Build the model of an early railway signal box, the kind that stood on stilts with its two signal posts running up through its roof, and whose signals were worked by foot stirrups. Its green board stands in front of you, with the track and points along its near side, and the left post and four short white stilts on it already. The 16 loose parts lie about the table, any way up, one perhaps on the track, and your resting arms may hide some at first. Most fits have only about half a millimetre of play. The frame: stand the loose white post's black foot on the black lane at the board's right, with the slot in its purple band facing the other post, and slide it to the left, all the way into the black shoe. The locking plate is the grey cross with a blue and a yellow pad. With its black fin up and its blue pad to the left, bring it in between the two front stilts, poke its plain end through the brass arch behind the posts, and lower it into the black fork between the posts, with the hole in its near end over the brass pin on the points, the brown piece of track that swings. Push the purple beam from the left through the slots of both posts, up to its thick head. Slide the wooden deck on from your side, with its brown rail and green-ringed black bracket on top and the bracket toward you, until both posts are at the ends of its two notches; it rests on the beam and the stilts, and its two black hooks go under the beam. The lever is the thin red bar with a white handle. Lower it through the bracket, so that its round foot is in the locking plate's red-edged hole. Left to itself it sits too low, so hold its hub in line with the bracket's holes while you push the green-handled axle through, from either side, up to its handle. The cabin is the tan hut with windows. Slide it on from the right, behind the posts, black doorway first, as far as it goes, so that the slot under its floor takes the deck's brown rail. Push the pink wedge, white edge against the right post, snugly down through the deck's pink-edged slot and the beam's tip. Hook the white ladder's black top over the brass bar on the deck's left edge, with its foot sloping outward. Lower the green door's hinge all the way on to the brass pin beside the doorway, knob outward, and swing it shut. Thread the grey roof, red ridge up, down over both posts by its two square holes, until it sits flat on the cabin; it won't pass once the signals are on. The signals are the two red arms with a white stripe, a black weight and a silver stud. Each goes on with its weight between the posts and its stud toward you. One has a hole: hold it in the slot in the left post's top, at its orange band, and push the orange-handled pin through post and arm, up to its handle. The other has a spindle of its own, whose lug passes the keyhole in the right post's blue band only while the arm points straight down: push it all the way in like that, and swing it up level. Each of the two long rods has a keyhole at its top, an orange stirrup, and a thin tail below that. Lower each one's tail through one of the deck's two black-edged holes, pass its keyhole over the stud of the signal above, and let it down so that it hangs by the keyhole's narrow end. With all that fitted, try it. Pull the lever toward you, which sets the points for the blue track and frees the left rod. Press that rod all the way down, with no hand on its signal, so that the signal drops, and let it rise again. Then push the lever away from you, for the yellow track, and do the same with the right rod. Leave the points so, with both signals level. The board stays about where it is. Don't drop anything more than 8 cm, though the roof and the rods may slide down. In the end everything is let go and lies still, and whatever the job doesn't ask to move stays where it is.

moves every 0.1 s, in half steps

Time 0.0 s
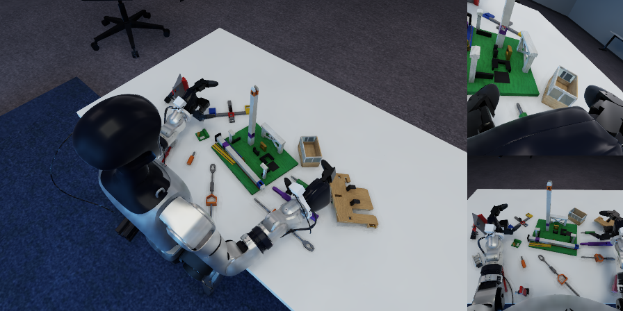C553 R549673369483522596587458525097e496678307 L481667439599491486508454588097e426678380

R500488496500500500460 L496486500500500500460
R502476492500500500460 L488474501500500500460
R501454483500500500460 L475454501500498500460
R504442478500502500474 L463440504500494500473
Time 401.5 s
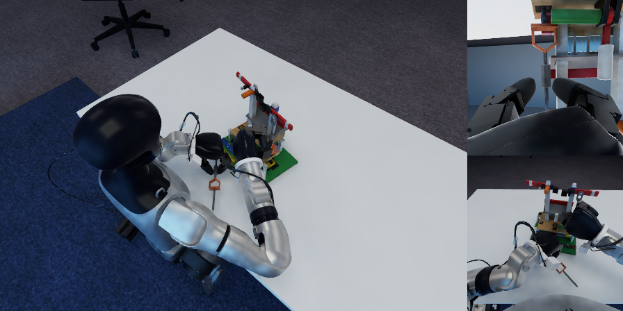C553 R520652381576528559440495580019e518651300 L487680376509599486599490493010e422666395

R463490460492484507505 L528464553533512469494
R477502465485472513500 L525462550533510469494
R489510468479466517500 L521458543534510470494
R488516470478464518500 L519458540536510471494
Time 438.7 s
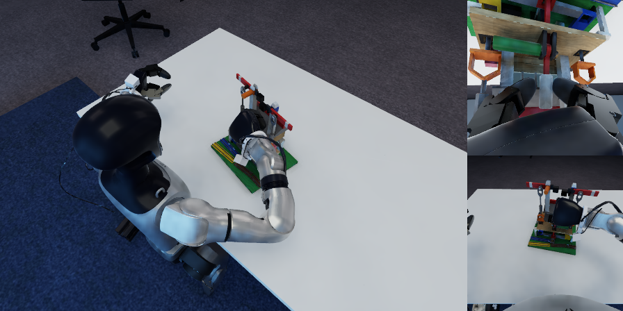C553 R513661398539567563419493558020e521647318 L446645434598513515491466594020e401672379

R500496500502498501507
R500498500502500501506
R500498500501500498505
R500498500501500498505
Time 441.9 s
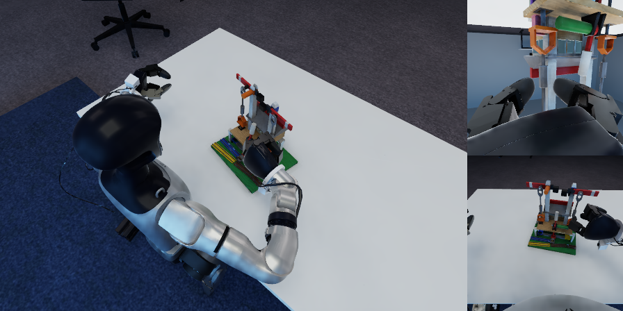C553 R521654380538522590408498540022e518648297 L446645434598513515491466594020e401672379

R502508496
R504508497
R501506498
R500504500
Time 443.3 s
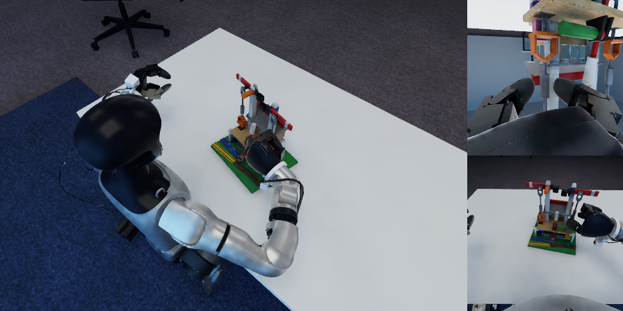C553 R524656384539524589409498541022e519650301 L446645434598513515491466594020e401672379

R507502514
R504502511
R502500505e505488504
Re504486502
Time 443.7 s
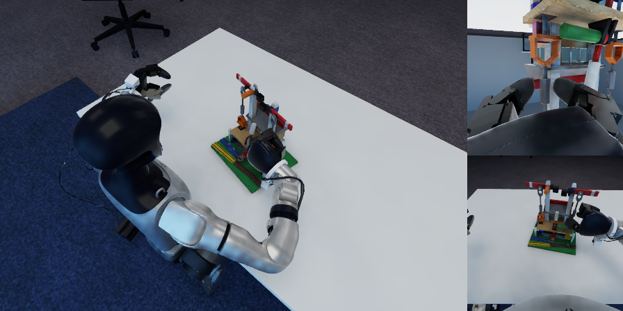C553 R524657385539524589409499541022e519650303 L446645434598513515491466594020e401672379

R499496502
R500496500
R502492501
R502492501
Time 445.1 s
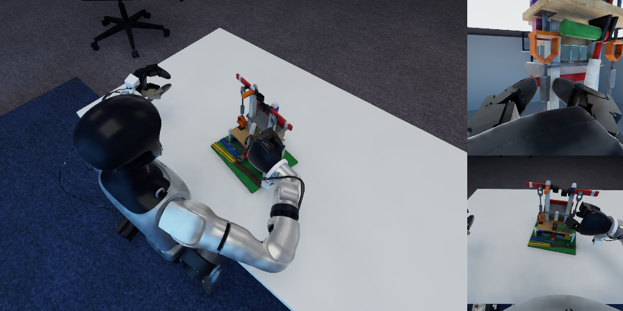C553 R524656385539524589409499541017e519649303 L446645434598513515491466594020e401672379

R500500500500500500493
R500502500500500500494
R500502500500500500495
R500502500500500500495
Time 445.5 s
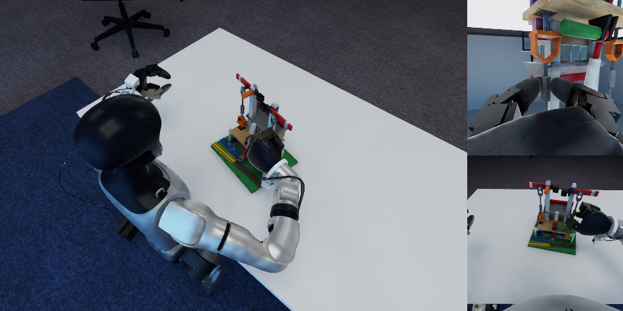C553 R524656385539524589409499541010e519649303 L446645434598513515491466594020e401672379

R500502500500500500495
R500502500500500500495
R500502500500500500495
R500502500500500500506
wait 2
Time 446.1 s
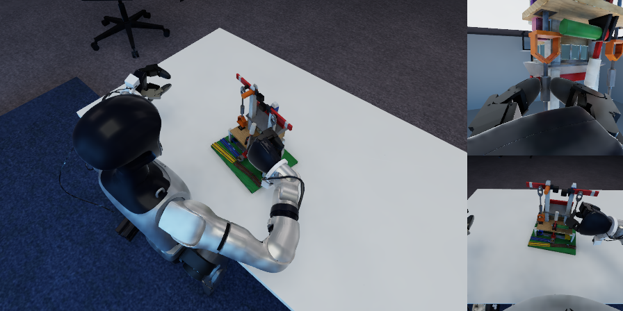C553 R524656386539523589409499541010e519649303 L446645434598513515491466594020e401672379

hold
R500506500
R500510500
R499514502498500499500
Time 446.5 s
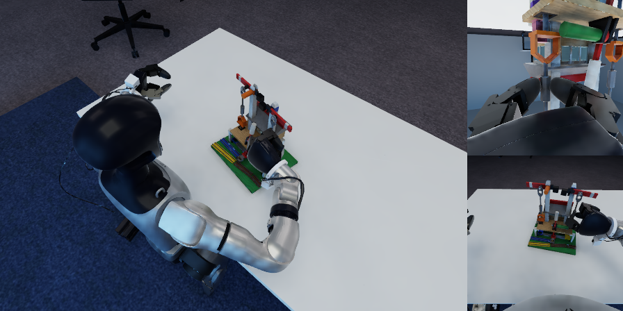C553 R524657386539523589409499541010e519649303 L446645434598513515491466594020e401672379

R497516501
R497516501495500497500
R496516503493500497500
R498514504494500495500
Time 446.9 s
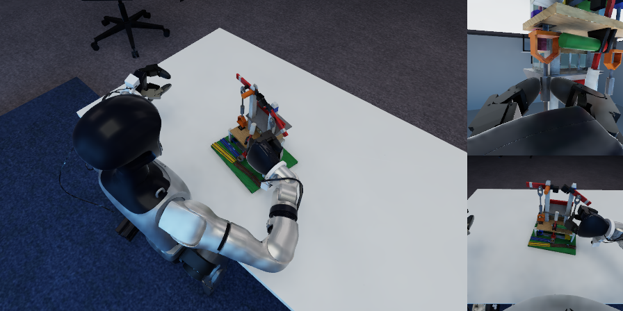C553 R524659386540525588409501541010e519650303 L446645434598513515491466594020e401672379

R498512504494500495500
R498510504495500496500e505484504
R498508504e506484505
R500508500
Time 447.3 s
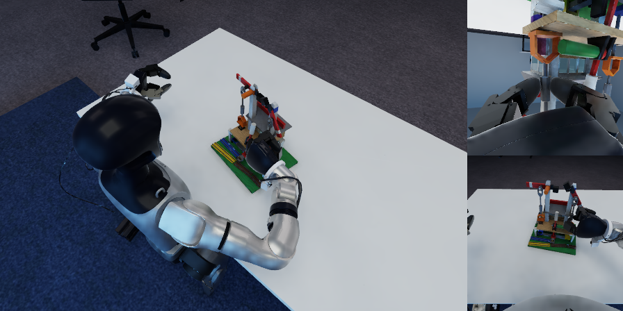C553 R524661386540525588409504540010e520648304 L446645434598513515491466594020e401672379

R501510498
R501508498
R501508498
R500508500
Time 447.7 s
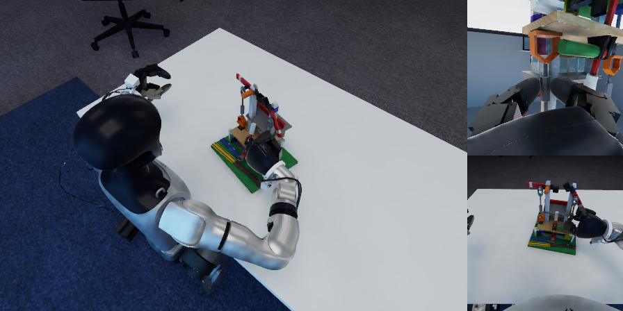C553 R524661386540524588409504541010e520648304 L446645434598513515491466594020e401672379

R500508500
R500508500
R500508500
R500508500
R500506500
R498506499
R498506499
R498504499
R498504499
R498504499
R498504499
R498504499
R499504497
R499504497
R498504499
R501498498501500503500
R502494496505500504500
R503488495506500505500
R504482495507500503500
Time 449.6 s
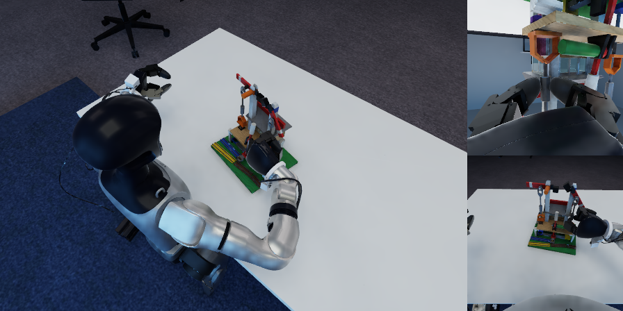C553 R524661386540525588409501541010e520648304 L446645434598513515491466594020e401672379

R504478495507500503500
R504476495508500502500
R504472497509500500500
R505470498510502498500
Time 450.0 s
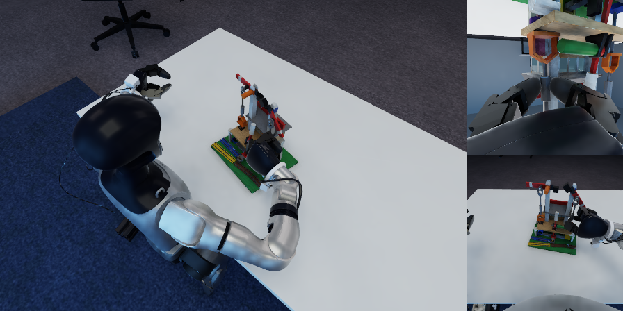C553 R524661386538527588408499540010e520648303 L446645434598513515491466594020e401672379

R505470498508502497500
R506472501508502497500
R506476501508502497500
R505476503511502496500
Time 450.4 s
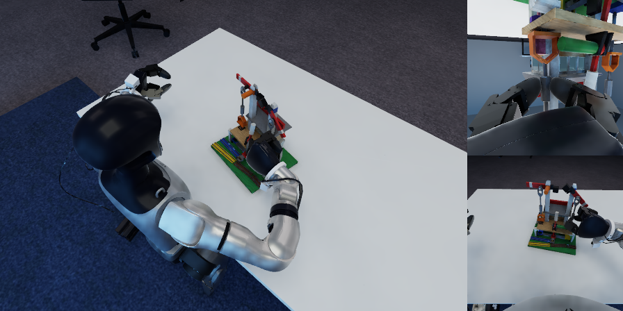C553 R524660385539527588409499540009e520648303 L446645434598513515491466594020e401672379

R505474503511502496500
R505476503511502496500
R504480502508500497500
R504482502506500496500
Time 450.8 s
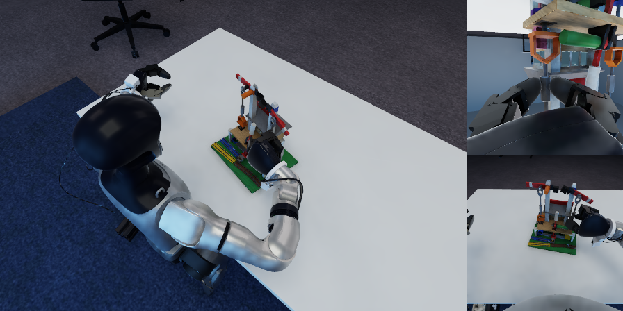C553 R524658385539524589409499541009e520647303 L446645434598513515491466594020e401672379

R502488501
R500494500
hold
hold
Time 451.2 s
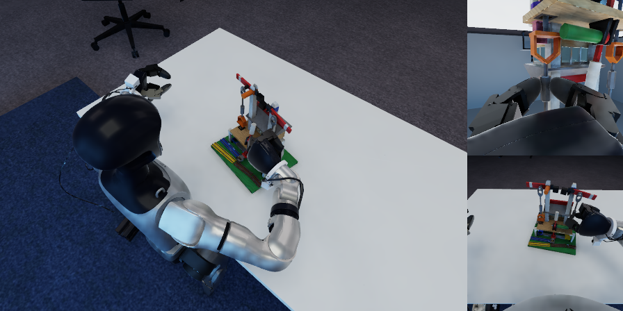C553 R524657386540523589409499541009e520647303 L446645434598513515491466594020e401672379

hold
R500500500500500500521
R500500500500500500521
R500500500500500500513
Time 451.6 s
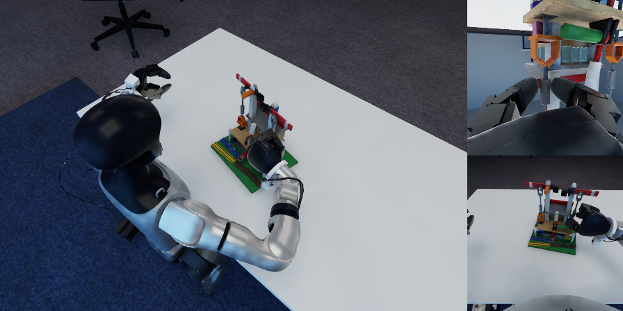C553 R524657385540523589409499541016e520647303 L446645434598513515491466594020e401672379

R500500500500500500509
R500500500500500500507
R500500500500500500506
R500500500500500500506
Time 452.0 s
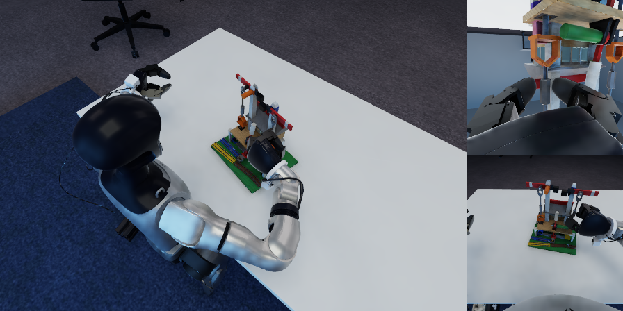C553 R524657385540523589409499541019e520647302 L446645434598513515491466594021e401672379

R500500500500500500505
R500500500500500500505
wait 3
R494498488
R489494477
R481490460
R475486450
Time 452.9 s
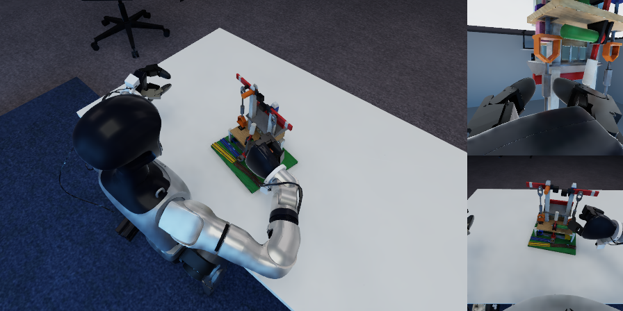C553 R523656380540523589409501541020e519644298 L446645434598513515491466594021e401672379

R490488438500508504500
R508488433502516505500
R512490451503516504500
R519490451505518503500
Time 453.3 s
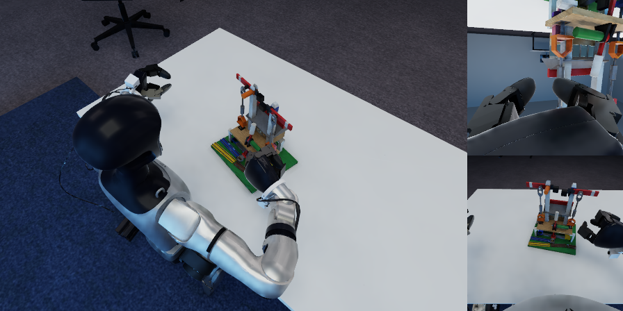C553 R524654369547523585413500548020e515637288 L446645434598513515491466594021e401672379

R528496442503522504500
R526498446503520504500
R525494448505520503500
R528496447503522504500
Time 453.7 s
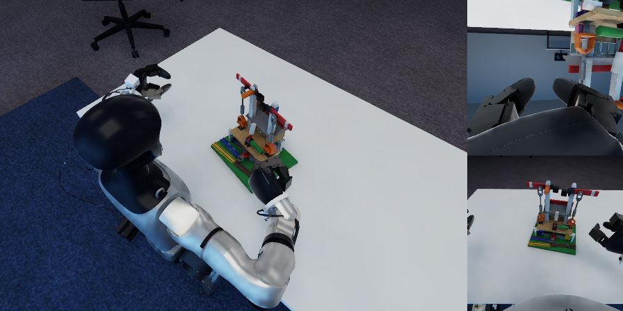C553 R528653359557522579419500559020e512630284 L446645434598513515491466594021e401672379

R528502445501522503500
R519502465502514505500
R517506468500512504500
R517510468498512504500
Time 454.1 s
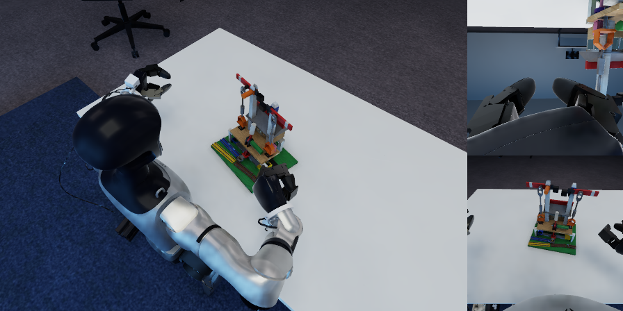C553 R532652353563521575424499565020e510624284 L446645434598513515491466594021e401672379

R516512466496514503500
R514512471496512503500
R512512475496510505500
R512512475496510505500
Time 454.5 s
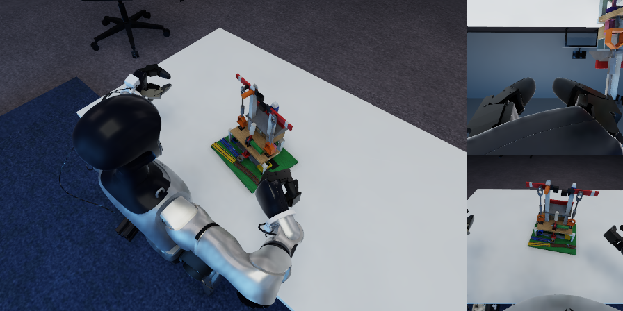C553 R533652349567521571427499569020e509621284 L446645434598513515491466594021e401672379

R512514475496510505500
R511514477496510503500
R511514477496508503500
R509514482496506505500
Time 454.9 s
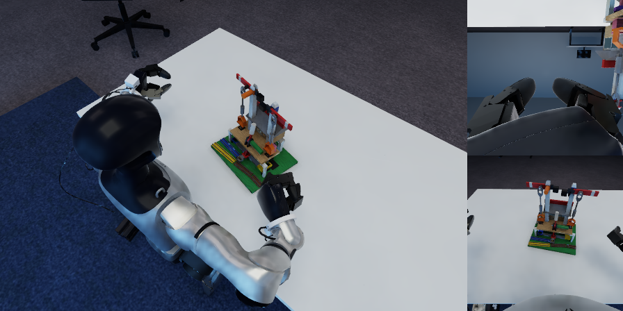C553 R535652347569520570429498571020e508620284 L446645434598513515491466594021e401672379

R507514486496506505500
R505514489494506504500
R505514489495504502500
R504514491494504504500
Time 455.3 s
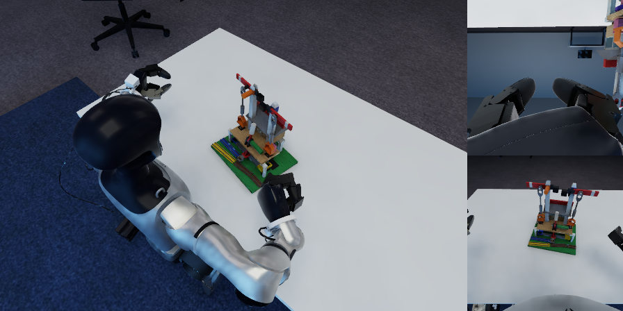C553 R535652346569521569430498571020e508619284 L446645434598513515491466594021e401672379

R504516491494504504500
R503512493
R503508495
R502504496
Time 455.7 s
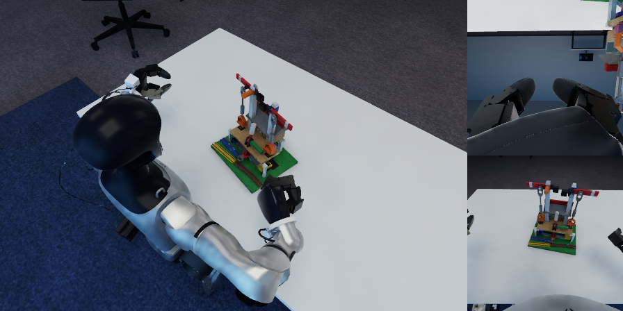C553 R535653346570523568431498572020e508619284 L446645434598513515491466594021e401672379

hold
hold
hold
hold
